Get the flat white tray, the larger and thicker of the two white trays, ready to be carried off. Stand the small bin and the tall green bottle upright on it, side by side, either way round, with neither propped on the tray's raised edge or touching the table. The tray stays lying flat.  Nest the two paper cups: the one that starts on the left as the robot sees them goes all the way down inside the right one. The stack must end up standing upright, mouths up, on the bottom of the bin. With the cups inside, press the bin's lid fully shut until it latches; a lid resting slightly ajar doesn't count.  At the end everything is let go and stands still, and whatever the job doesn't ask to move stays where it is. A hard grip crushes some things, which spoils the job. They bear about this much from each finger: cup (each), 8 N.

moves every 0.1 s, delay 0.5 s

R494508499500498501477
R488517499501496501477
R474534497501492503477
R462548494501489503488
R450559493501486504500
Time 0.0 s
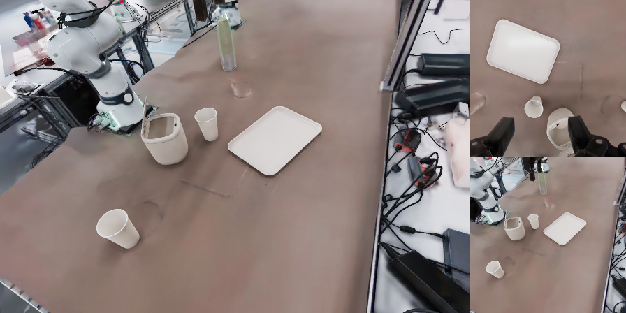C548 R483547396496600502461501408063e381494451

R441564493500485504500
R437566495500484505500
R436566497499483504500
R437565498499483504500
R438565497499483504500
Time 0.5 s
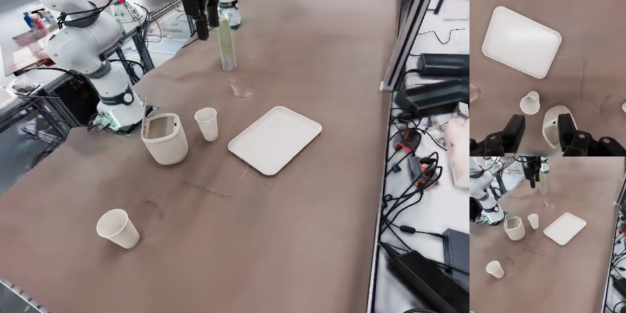C548 R477560395491600505469502405040e379493452

R438564497499483504500
R439564496499483504500
R441562496498483504500
R443559496498483504500
R452548497498486503500
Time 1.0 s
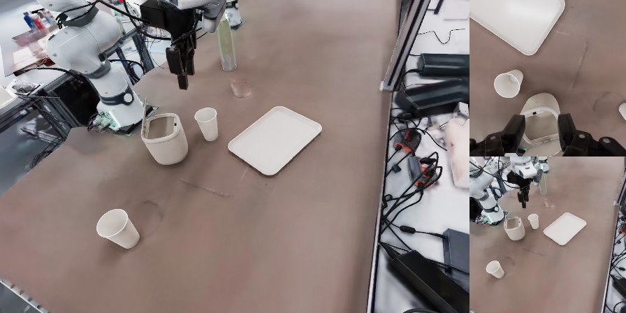C548 R456587392482598504488502401040e371492454

R461537498499488502500
R475518498499492500500
R486505498499495499500
R494496497498496498500
R496493496498497498500
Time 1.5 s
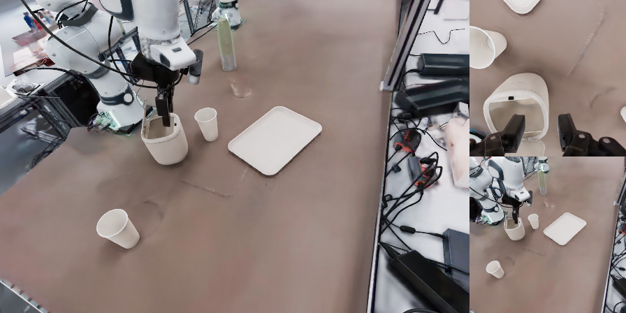C548 R435613390474596499507501400040e367492455

R496493497498497498500
R495494497498498499500
R495495498
R496497499
R498499500
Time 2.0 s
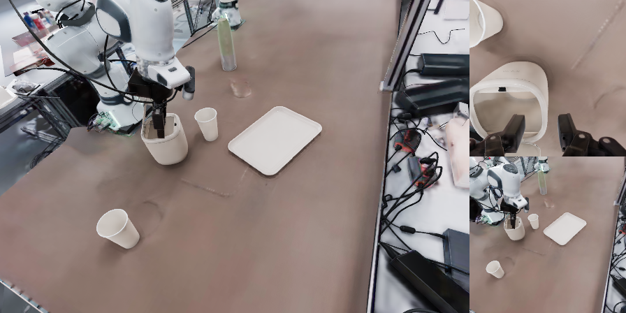C548 R430619390472596499512502401040e366492455

hold
hold
hold
hold
hold
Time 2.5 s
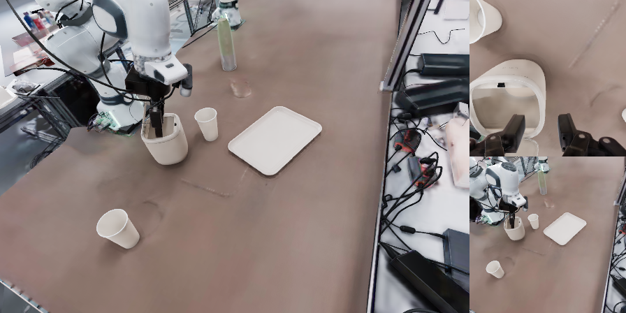C548 R429617390473596496514500401040e364492456

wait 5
R499509499
R496517499
R494527500
R491533500
R491532500
R492528500
R494523500
R495519499
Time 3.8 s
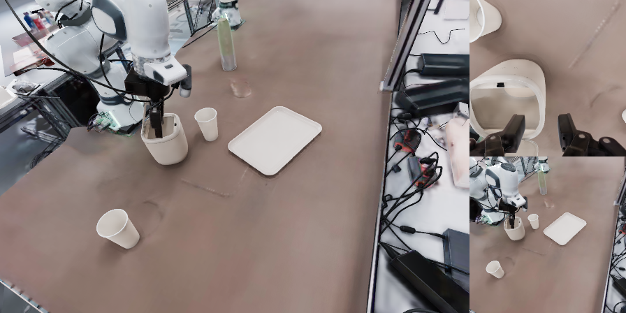C548 R429620390474596496515500401040e365492456

R496513500
R497508500
R498504500
R499502500
R499502500499501500460
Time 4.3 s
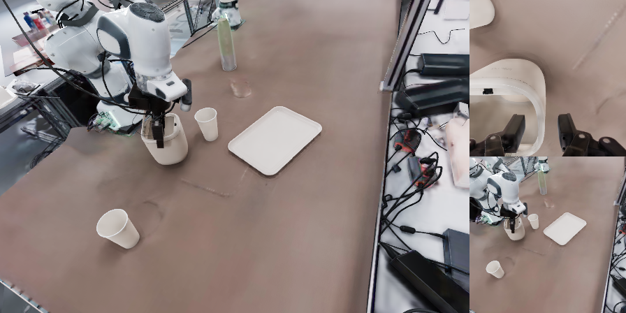C548 R426630389474596497516501401040e368492453

R499502500499501500460
R499501500500502500461
R499501501500501500471
R500500500500501500482
R501500501500501500492
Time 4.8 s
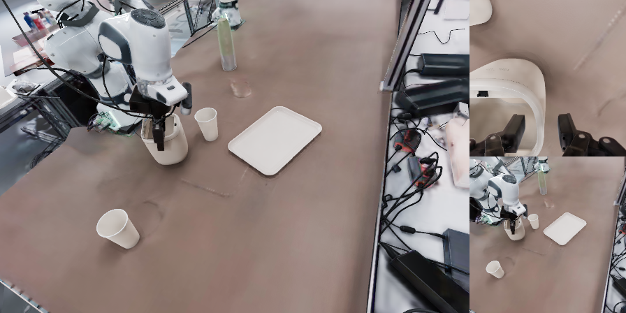C548 R426632389473596497516501401040e370492452

hold
hold
R501500501500500500495
hold
hold
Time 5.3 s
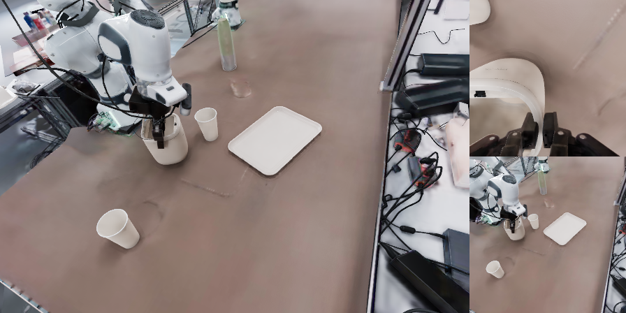C548 R425632389473596496515500401005e369492453

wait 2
R501493501
R501487501
R501474501
R501461501
R500454501
R500452503
R500463505
R500474507
R500484507
R500488507503498500496
R500490507503498500496
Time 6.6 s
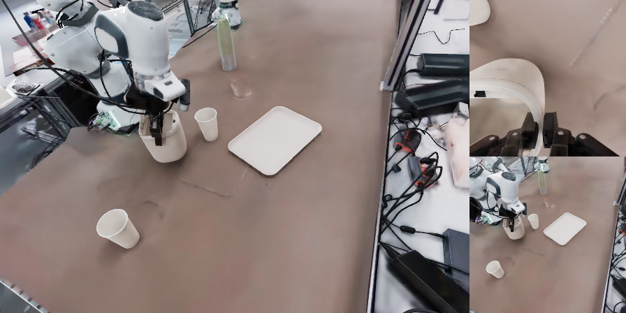C548 R425625388473596496513499401005e367492454

R500490507503498500496
R501490506
R502491505
R501493503
R500497501
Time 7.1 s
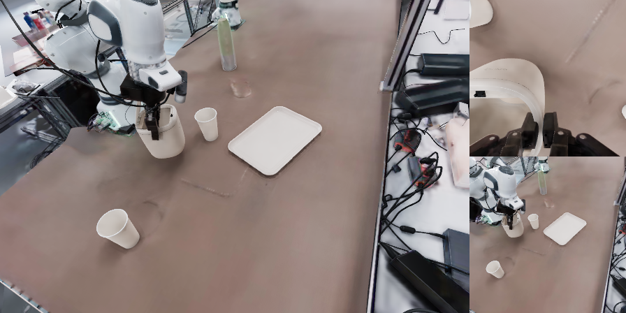C548 R425621388473596495513498401005e363492457

hold
R500502500
R499503500
R499503500
R499503500
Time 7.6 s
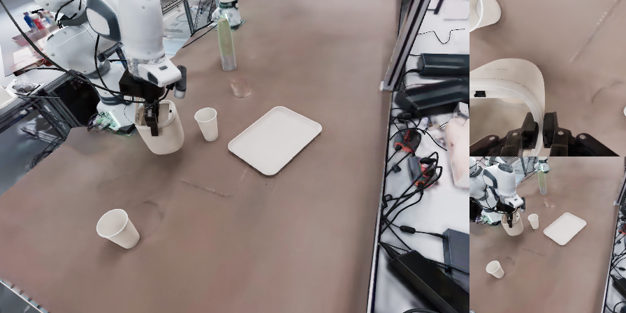C548 R425618389474596497515501401005e362492458

R499503500
R499503500
R500503500
R500502499
R500502499
R501501498
R501501498
R509501492500499500496
R518501485500497500496
R538499472500492500496
R557498461500488500496
R575498457500485500496
R586499458500484501496
R594501468500483501496
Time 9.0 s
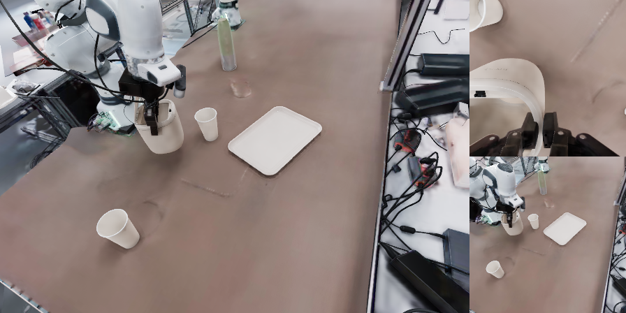C548 R426618389473596497516501401005e364492456

R596501477500483502496
R596501492501483502496
R594499503501483503496
R591497512501483503496
R590497516501483502496
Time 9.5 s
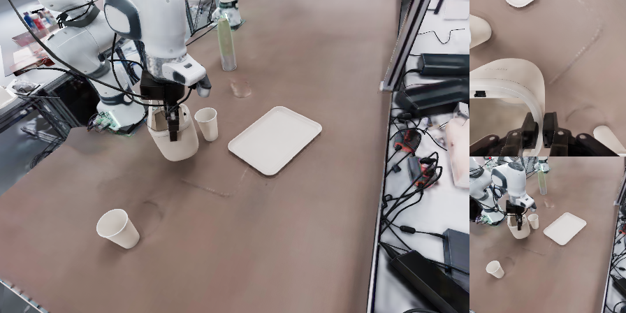C548 R448616377476597492533500406005e379494448

R589499520501484502496
R588501521501484502496
R583506521500484502496
R580511521500485502496
R564519515499487502496
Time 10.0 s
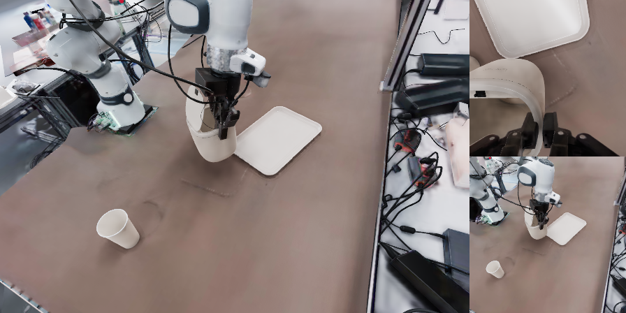C548 R483616380478597487553501416005e400502441

R549524508499489502496
R530524500498493502496
R517520494498495502496
R509515491497497502496
R507512491496498501496
